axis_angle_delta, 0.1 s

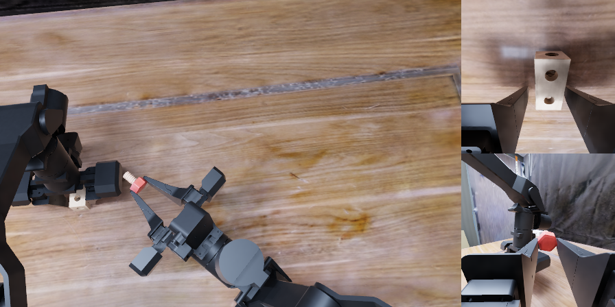R 362 110 163, 70 70 16, 71 -70 -1, 21. L 404 255 18, -16 1 -99, -1 -100 -1, 46. Camera 157 -4 766, 38 -4 -92, -11 -99 -1

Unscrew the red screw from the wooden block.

right position: 0.0 0.1 0.0; rotation: -0.39 0.17 -0.91 0.1; gripper: 1.4
left position: 0.0 0.1 0.8; rotation: -0.62 0.77 0.18 0.1; gripper: 4.6
